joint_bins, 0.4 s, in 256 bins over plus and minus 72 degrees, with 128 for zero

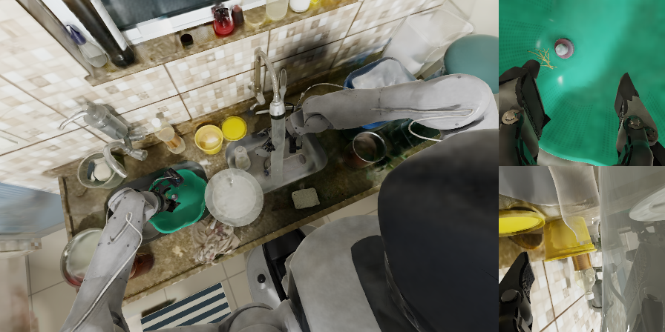R joints 35 -78 -63 -87 -146 25 2, 477 24 78, 16 72 -68, -89 40 22, 83. L joints -17 -19 35 -88 29 -37 -33, 426 420 -3, 21 -17 -96, -87 -48 -11, 60. Camera 190 179 818, 28 -11 -95, -38 -92 0

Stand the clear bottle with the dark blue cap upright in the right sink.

135 133 115 110 85 116 138 204 118 133 114 95 106 146 94 128
